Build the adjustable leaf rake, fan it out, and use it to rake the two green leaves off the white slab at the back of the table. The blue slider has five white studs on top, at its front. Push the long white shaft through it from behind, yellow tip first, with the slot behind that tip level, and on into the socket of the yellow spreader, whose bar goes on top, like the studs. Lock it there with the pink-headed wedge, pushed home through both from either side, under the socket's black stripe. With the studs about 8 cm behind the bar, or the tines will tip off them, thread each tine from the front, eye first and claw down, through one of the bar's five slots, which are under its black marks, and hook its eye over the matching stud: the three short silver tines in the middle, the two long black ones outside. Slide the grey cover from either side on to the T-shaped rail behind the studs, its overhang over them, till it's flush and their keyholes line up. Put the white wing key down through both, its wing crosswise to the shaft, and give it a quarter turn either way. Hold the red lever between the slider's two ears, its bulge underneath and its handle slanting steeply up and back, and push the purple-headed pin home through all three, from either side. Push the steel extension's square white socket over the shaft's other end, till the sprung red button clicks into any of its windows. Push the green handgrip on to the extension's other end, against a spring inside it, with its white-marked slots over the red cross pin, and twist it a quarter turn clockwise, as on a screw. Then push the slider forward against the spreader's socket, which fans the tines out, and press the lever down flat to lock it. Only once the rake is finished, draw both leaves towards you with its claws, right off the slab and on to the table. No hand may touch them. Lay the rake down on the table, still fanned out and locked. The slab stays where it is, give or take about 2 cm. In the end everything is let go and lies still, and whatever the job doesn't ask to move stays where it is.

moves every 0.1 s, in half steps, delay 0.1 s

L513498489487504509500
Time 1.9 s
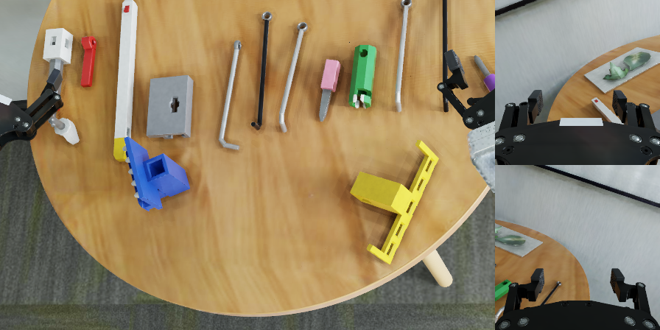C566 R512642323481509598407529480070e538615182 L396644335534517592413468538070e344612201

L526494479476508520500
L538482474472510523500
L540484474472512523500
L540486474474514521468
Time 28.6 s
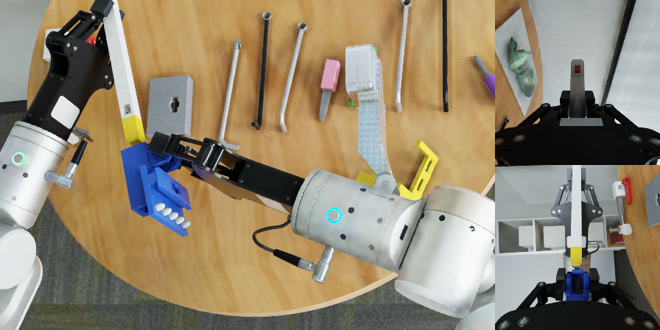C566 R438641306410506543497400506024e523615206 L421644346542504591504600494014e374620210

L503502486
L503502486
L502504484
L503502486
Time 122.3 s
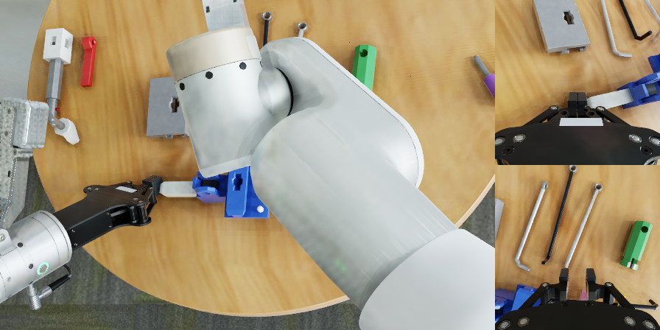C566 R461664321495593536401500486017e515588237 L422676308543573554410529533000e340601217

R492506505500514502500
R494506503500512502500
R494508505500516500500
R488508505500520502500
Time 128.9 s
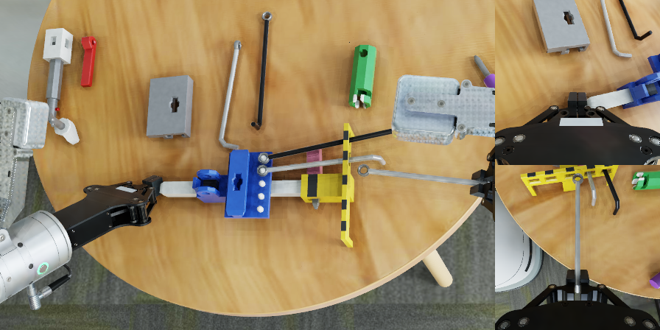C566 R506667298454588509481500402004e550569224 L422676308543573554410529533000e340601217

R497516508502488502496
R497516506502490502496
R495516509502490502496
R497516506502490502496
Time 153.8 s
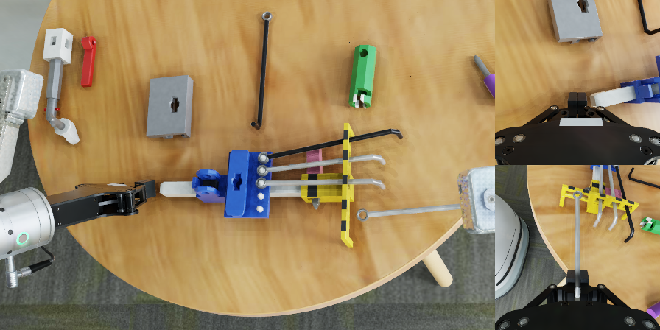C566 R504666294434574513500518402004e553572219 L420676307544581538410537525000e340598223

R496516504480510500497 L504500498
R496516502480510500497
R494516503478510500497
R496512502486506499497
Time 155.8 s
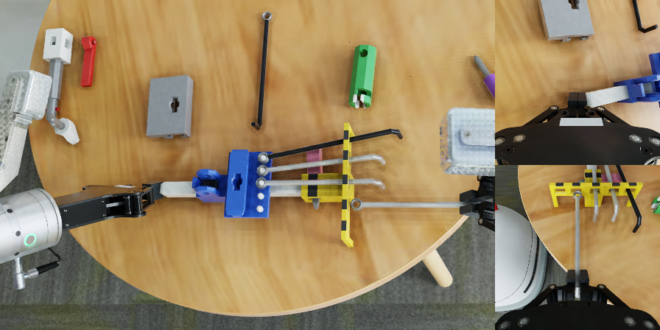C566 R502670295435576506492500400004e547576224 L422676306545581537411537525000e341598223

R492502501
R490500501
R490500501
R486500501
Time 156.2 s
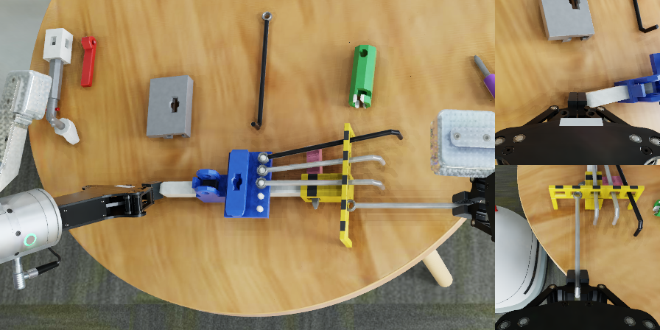C566 R500670294435576506491500400004e546576224 L422676306544581538411537525000e341598223

R486500503
R486498501
R488500501
R488500501500502500497
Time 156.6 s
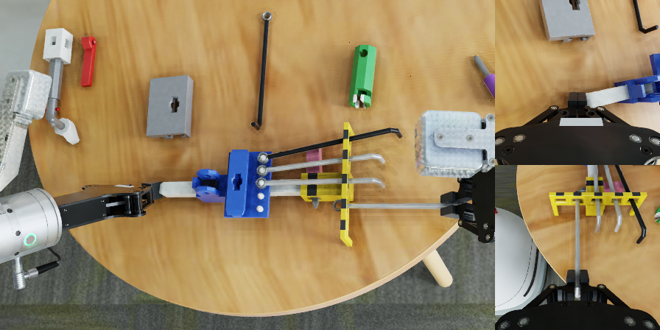C566 R498670295435576506491500400004e546576225 L422676306544581538411537525000e341598223

R488500499
R488502497500504502497
R490502497502508504496
R492504497500508502497
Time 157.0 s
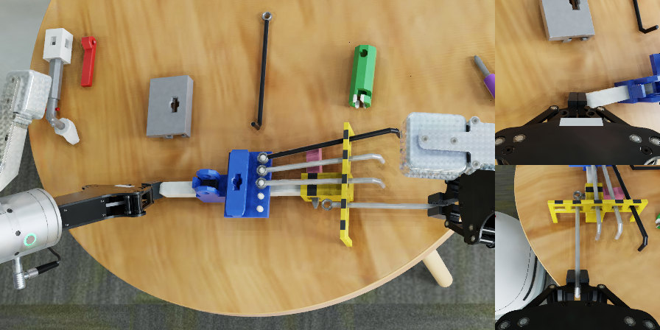C566 R495670295434575509488501401004e547576224 L422676306544581538411537525000e341598223

R491504495500506502497
R489502495500506504497
R491504493500506504496
R489504495500506502497
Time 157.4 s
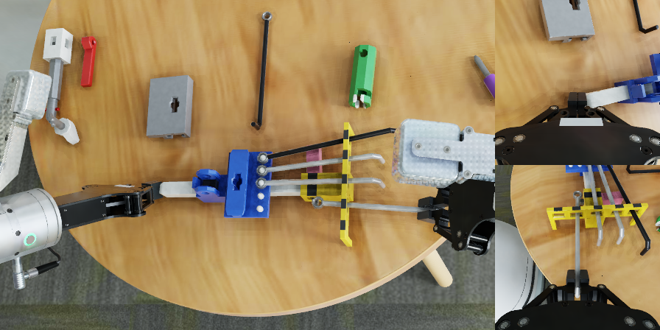C566 R492671294433573512484501401004e548576222 L422676306544581538411537525000e341598223

R488502497500506502496
R490502497500506502497
R492504497500504504497
R490504497
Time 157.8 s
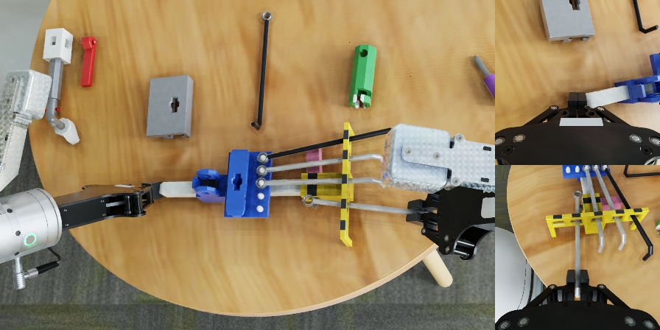C566 R490671294432572514481501402004e549576221 L422676306544581538411537525000e341598223

R492502499500502502497
R488502501
R486502501500502504497
R486502501
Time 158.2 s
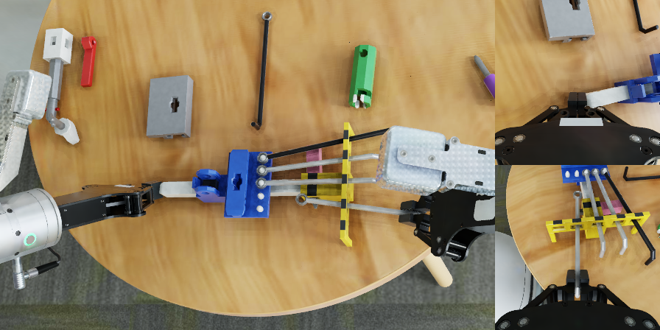C566 R488671294431571515479501402004e549577221 L422676306544581538411537525000e341598223

R488502501
R486502503500500502497
R486502501
R488502501500500504497
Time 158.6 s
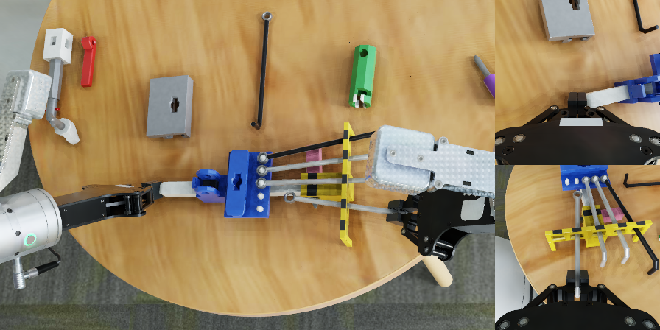C566 R485671294430569516479501402004e548578222 L422676306544581538411537525000e341598223

R488502503
R488502503
R488502501500500502497
R486502501
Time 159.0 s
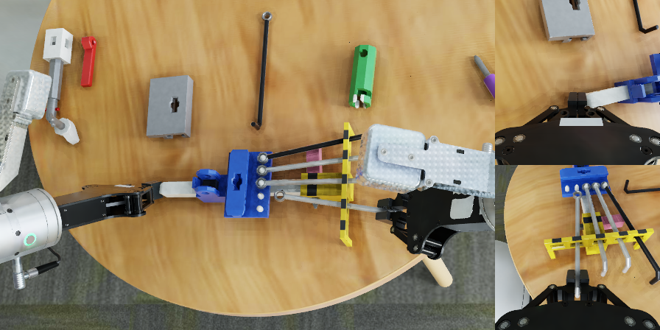C566 R483671295428568516479501402004e547579223 L422676306544581538411537525000e341598223

R488502501
R488502501
R486500501
R486500501500498502497
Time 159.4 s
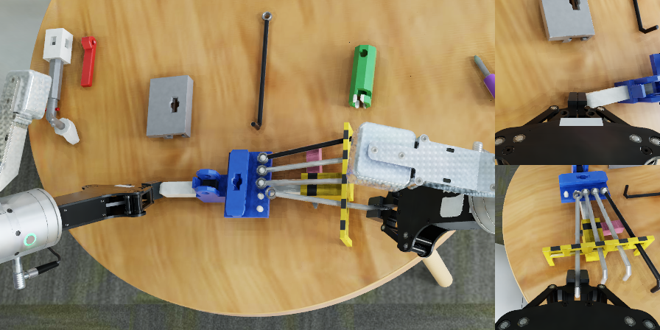C566 R480671296428567516479501402004e546579223 L422676306544581538411537525000e341598223

R486500499
R486502501
R488502501
R492502501
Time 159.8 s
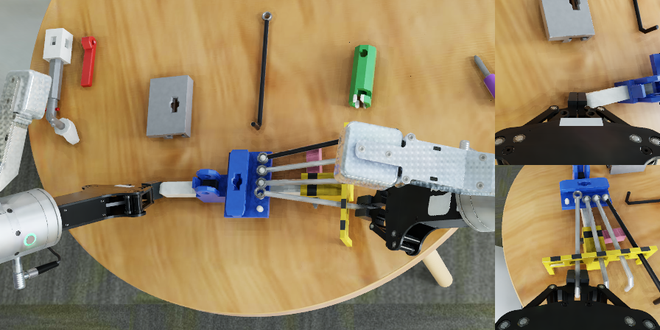C566 R477671296427567516480501402004e545580224 L422676306544581538411537525000e341598223

hold
hold
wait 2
R502502498500500496497
R504502498499500492497
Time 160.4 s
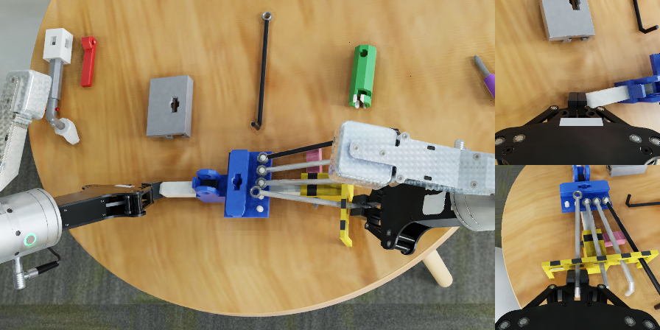C566 R477670296427567516479501402004e545579224 L422676306544581538411537525000e341598223

R504500498497500488497
R506500495496500484497
R506500495496500482497
R506498497496500482497
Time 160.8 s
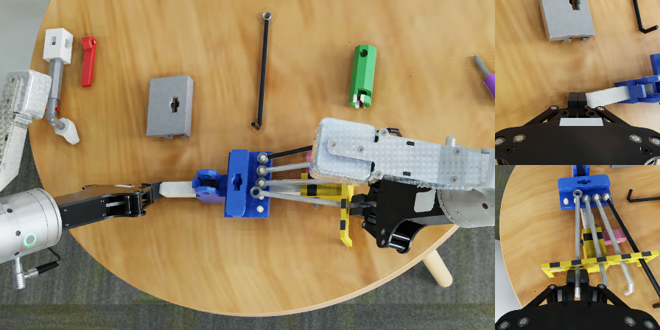C566 R477670296434574515479501402004e545577225 L422676306544581538411537525000e341598223

R504498500499500488497
hold
hold
hold
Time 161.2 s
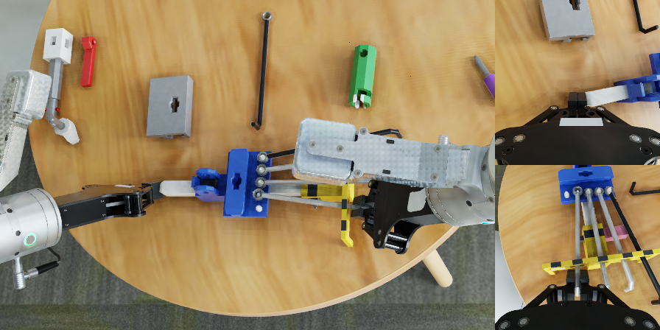C566 R477670296438577514479501402004e546575226 L422676306544581538411537525000e341598223

hold
R500500500501500510497
R500502500504500520497
R506508499504500518497
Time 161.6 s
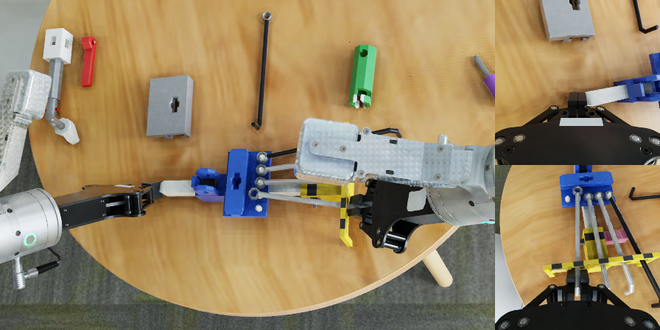C566 R477670296433573515480501402004e545576225 L422676306544581538411537525000e341598223

R508508499501498512497
R504502500
hold
hold
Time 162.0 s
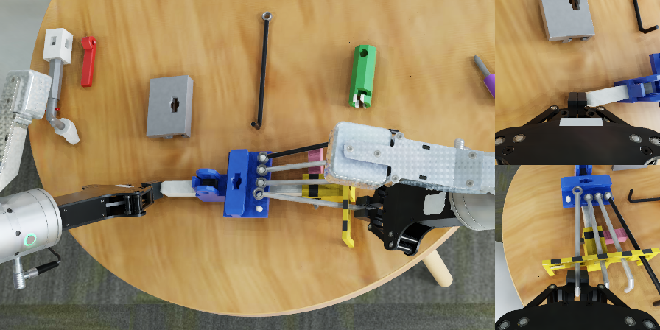C566 R478671296429569515480501402004e545578225 L422676306544581538411537525000e341598223

hold
R496500500497502494497
R496502500497502490497
R496502500499500492497
hold
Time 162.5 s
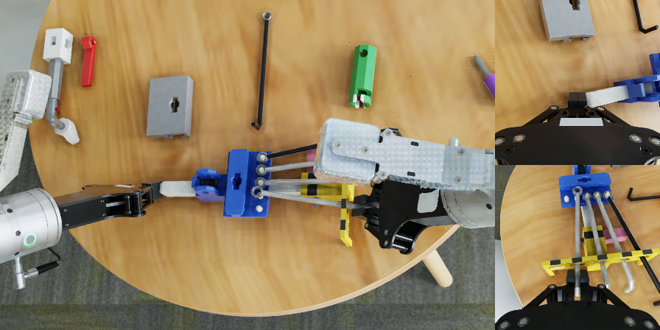C566 R477671296432572515479501402004e545577225 L422676306544581538411537525000e341598223

hold
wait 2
R502502498500500498497
R502502498500500496497
R502500498497500490497
